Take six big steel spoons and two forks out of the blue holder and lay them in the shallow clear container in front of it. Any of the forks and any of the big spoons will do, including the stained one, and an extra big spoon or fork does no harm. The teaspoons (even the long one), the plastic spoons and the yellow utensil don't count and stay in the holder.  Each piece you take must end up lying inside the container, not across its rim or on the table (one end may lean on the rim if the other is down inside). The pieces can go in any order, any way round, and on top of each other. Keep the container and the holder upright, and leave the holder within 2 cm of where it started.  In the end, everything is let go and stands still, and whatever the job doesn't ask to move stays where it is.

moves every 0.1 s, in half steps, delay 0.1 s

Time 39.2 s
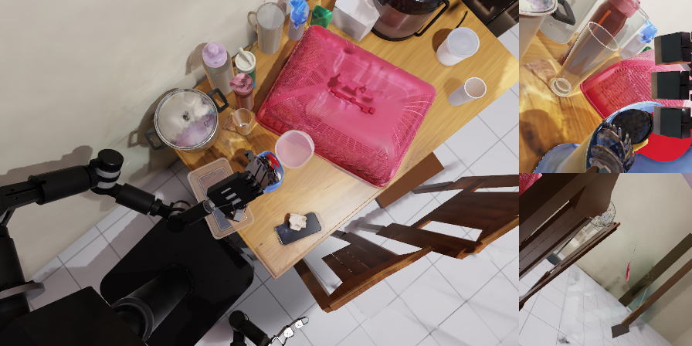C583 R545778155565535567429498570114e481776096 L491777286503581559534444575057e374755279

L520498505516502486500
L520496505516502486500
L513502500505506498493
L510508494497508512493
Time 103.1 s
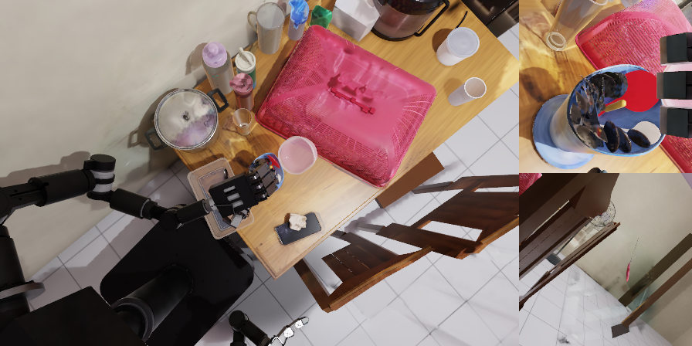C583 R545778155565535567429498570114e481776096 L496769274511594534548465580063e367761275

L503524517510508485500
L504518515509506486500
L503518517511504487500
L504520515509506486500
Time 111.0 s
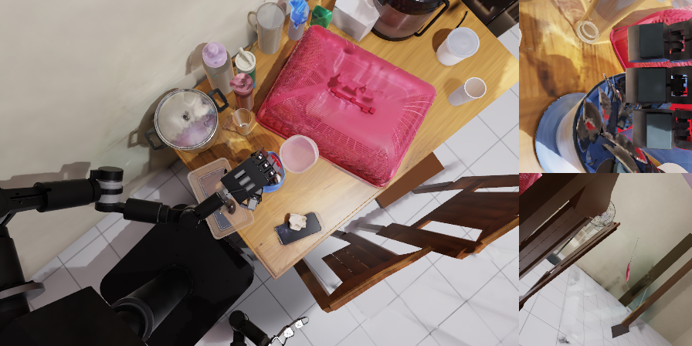C583 R545778155565535567429498570114e481776096 L501782286500598520527481594019e377758264

L499506502496502498500
L499506502494504499500
L500506500494504499500
L500506500
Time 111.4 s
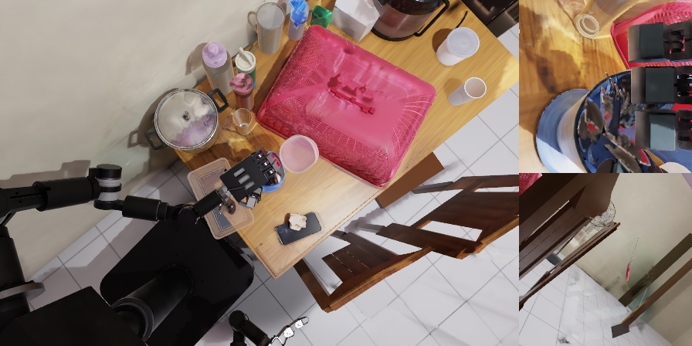C583 R545778155565535567429498570114e481776096 L501783286502599516530484594019e375758266

hold
hold
hold
hold
L504502500497504496500
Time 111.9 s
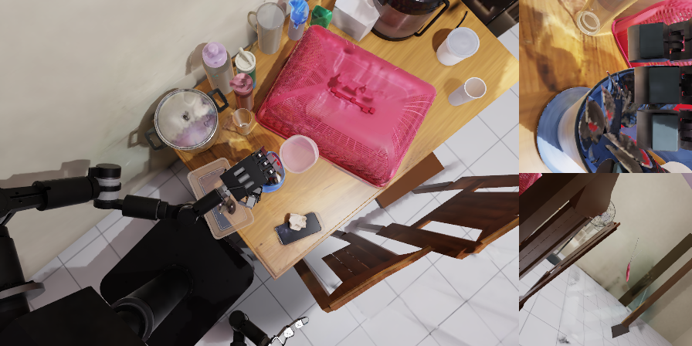C583 R545778155565535567429498570114e481776096 L501784286503599515530485594019e375759267

L506504501493506492500
L505508504494506499482
L502512505496504509482
L503510504496502509500
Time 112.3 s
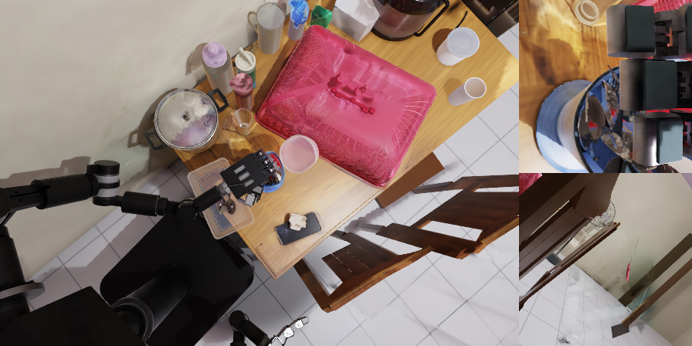C583 R545778155565535567429498570114e481776096 L502785286504599511534488593000e374758269

L505508503495502506500
L502506501
hold
L497492496
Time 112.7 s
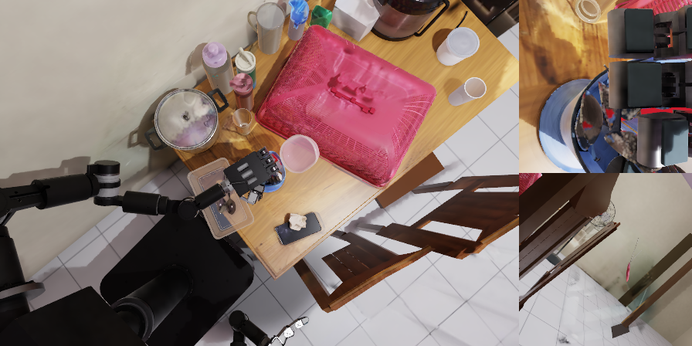C583 R545778155565535567429498570114e481776096 L503786286501600508535492593000e375758269

L495480491
L494470484
L494464484
L494456477
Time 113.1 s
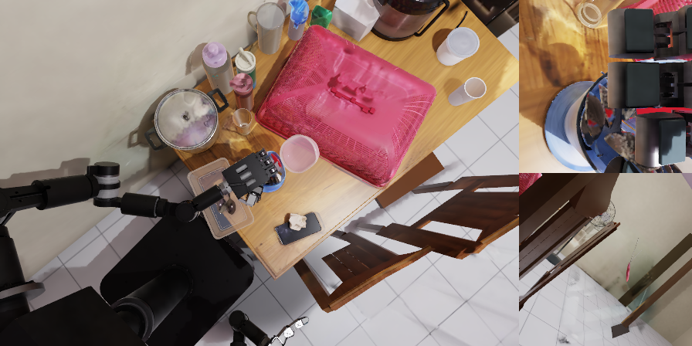C583 R545778155565535567429498570114e481776096 L501782285499600509535492593000e375759267

L493448474
L491440469
L490436466
L495462478
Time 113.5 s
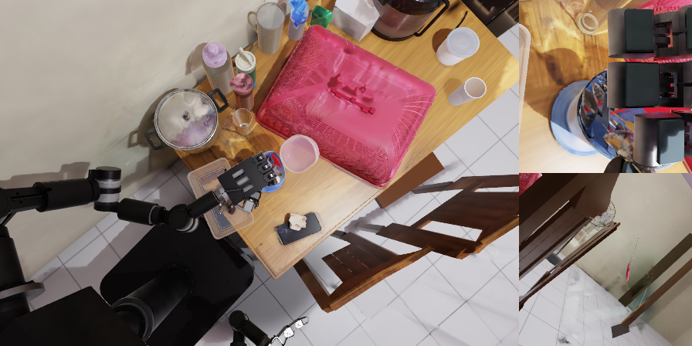C583 R545778155565535567429498570114e481776096 L499770279499600510535491593000e375759264

L501492494
hold
hold
hold
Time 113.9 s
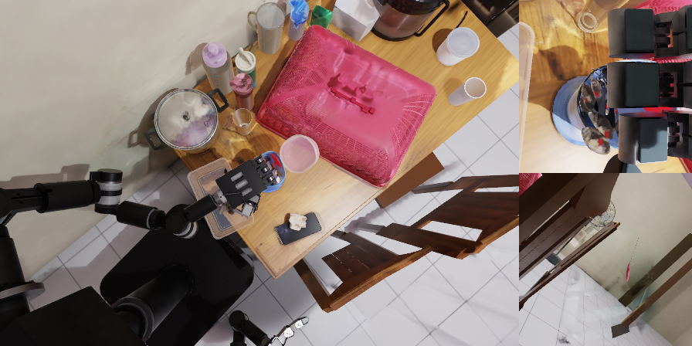C583 R545778155565535567429498570114e481776096 L499767277500600508535492593000e376759262

hold
hold
L500494500500500500518
L500490500500500500518
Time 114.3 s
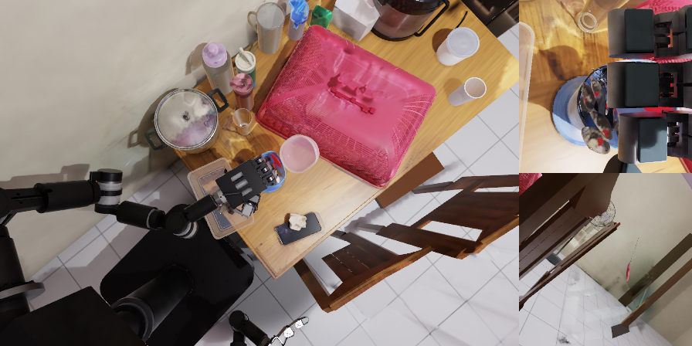C583 R545778155565535567429498570114e481776096 L499767277500600508535492593006e376759262

L497492496504502502522
L495492493508504502514
L495496493508506502515
L495500493508506502510
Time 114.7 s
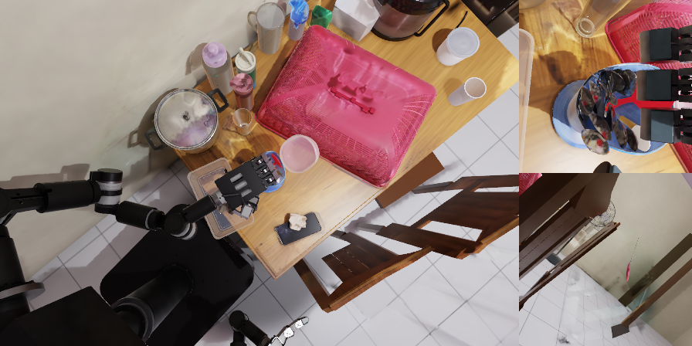C583 R545778155565535567429498570114e481776096 L499765276499599512537489592039e376759263

L495500493508504502500
L495500493508504502500
L496500494508504502500
L496500494506504501500
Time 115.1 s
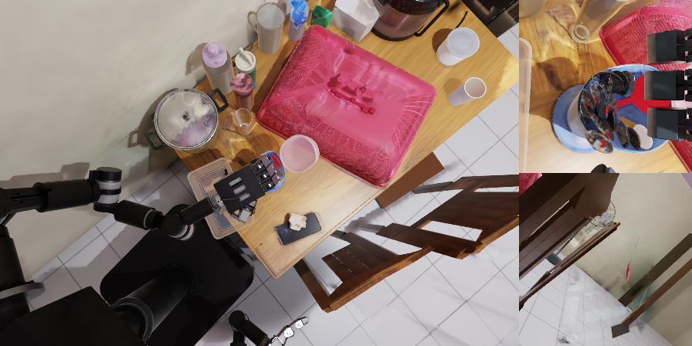C583 R545778155565535567429498570114e481776096 L497765275498598518540484590045e375759264

L497500496504502500500
L497500496504502502512
L497500496505502503512
L497500496504502500500
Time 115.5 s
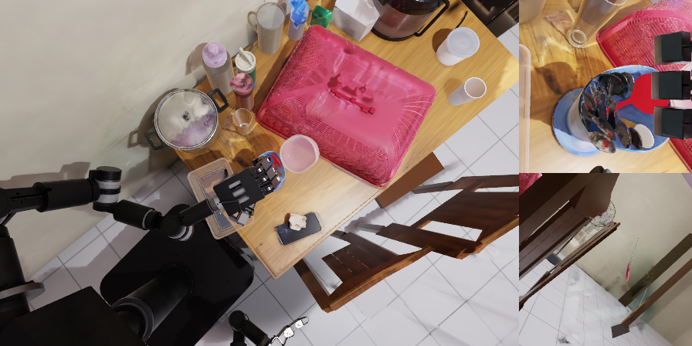C583 R545778155565535567429498570114e481776096 L497765274498598522542481589056e374760264

L497500496504504500500
L497500496
L498500495504502502500
L497500496505502503500
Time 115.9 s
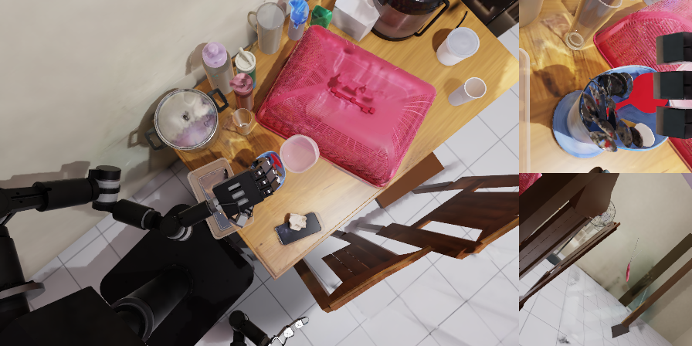C583 R545778155565535567429498570114e481776096 L496765273498597525544478587057e373760265

L497500496504502500500
L497500496504504500500
L497500496
L498500495504502502500
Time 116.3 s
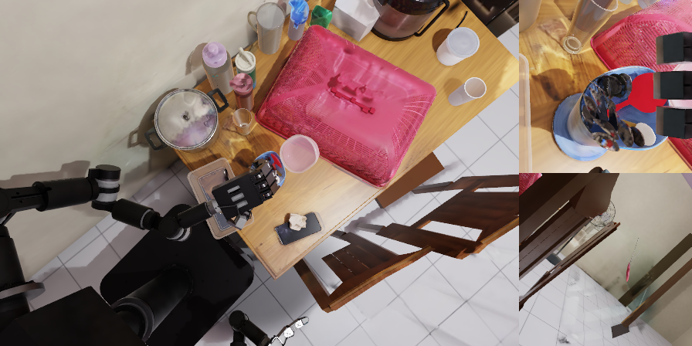C583 R545778155565535567429498570114e481776096 L496765272498596528546476585057e373760266

hold
hold
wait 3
L503508499508504493493
L506516501515506487493
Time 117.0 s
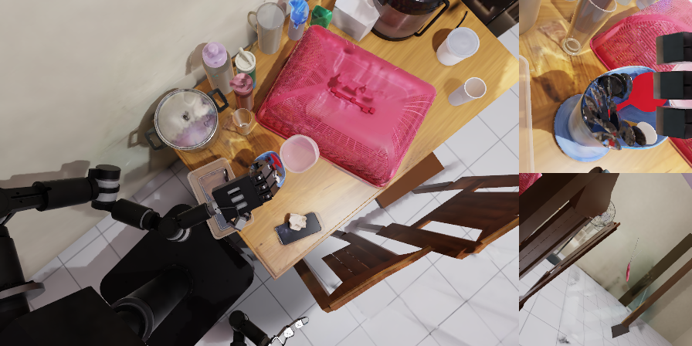C583 R545778155565535567429498570114e481776096 L496765272499595531547473584053e372760266

L505516504518506491500
L505512504516506490493
L505512503514506489493
L505512503515504492500
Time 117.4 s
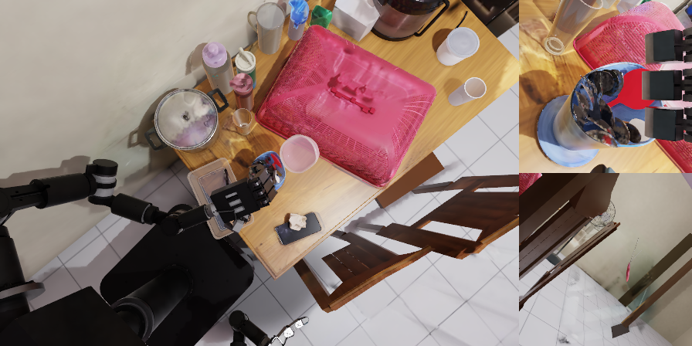C583 R545778155565535567429498570114e481776096 L497769271509591539548461579043e369761271

L505508503512504493500
L504506502511504492493
L503508504510502494493
L504508502510502494500
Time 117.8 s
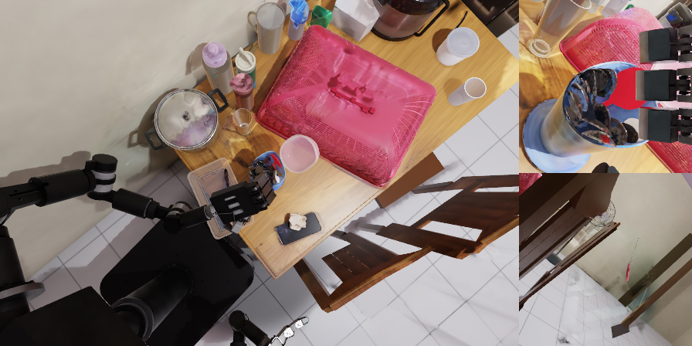C583 R545778155565535567429498570114e481776096 L498771271515587546548452574036e369760275

L504506502508504493500
L502506501509502495500
L502504501508502497500
L502504501504502497500
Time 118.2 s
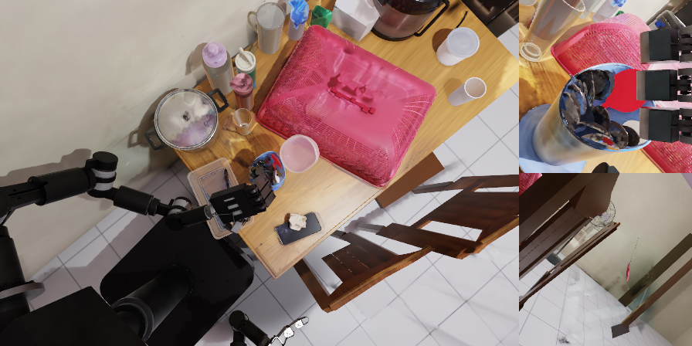C583 R545778155565535567429498570114e481776096 L498773272519584551547446570036e369759277

L501504503504502495493
L502504501504502495493
L502502501505502498500
L502504501505500498500
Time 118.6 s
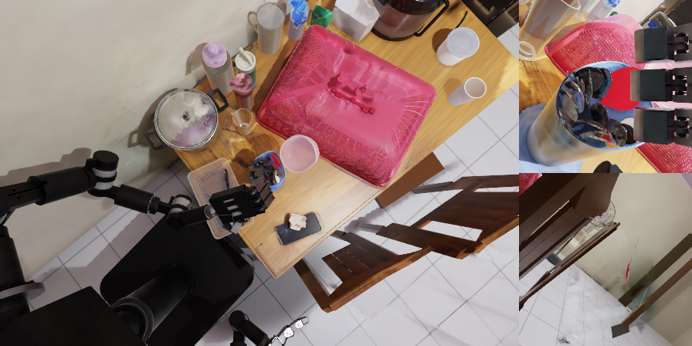C583 R545778155565535567429498570114e481776096 L499773272523582553547443567029e370758278

L503504499504502495500
L502504501504502495500
L502502501506502496500
L502504501
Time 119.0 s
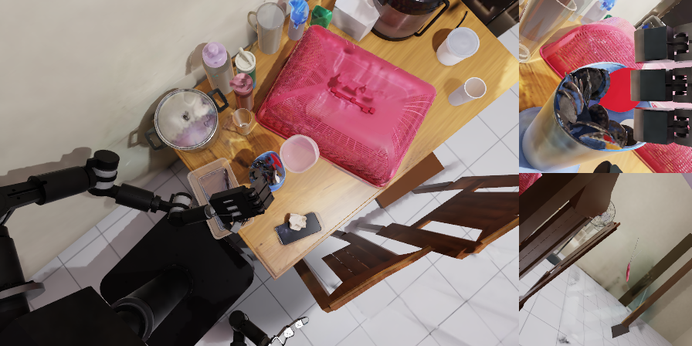C583 R545778155565535567429498570114e481776096 L499775272525579556546439565029e370758278

L502502501504500497500
L502502501504502497500
L503504499504502497500
hold
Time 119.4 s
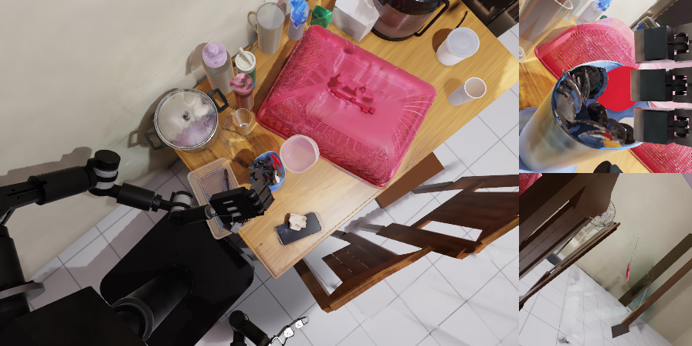C583 R545778155565535567429498570114e481776096 L500775272527577558546437563029e371757278

hold
hold
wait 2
L503504508490492493507
L504508515479484488507
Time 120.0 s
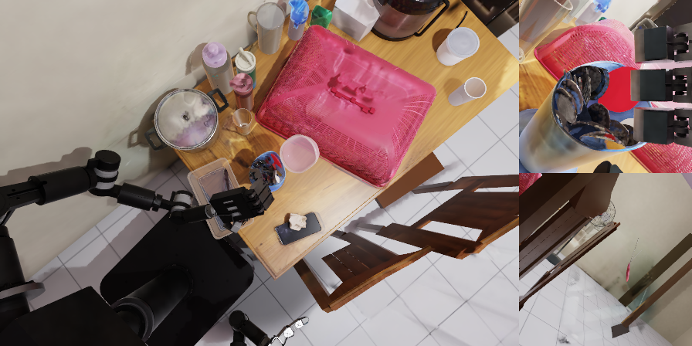C583 R545778155565535567429498570114e481776096 L500776273528577557544437564032e372757277

L504504511485488490500
L505506509490496502500
L504510511491500509500
L503508512493502510500
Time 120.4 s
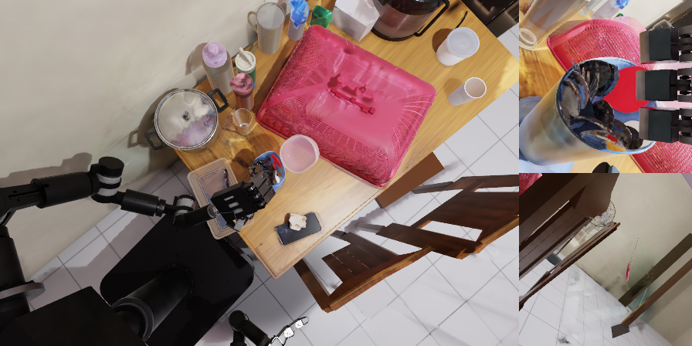C583 R545778155565535567429498570114e481776096 L501777274527582551538443573036e374757273

L502506510494502508500
L502508510494500508493
L502508510494500508493
L503506508493502505500
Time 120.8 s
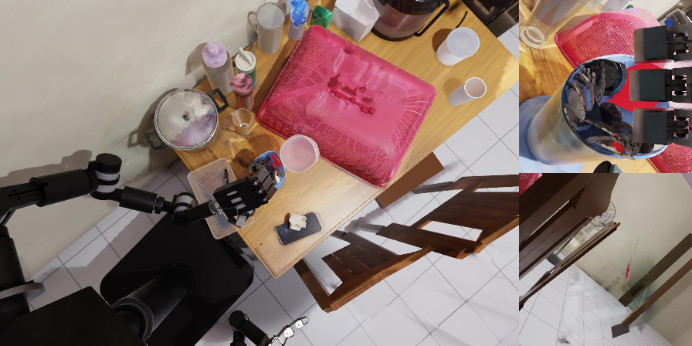C583 R545778155565535567429498570114e481776096 L501779277522586546542449575028e373757275

L501504507493502505500
L501504507495500506500
L502506505496500505500
L501504503
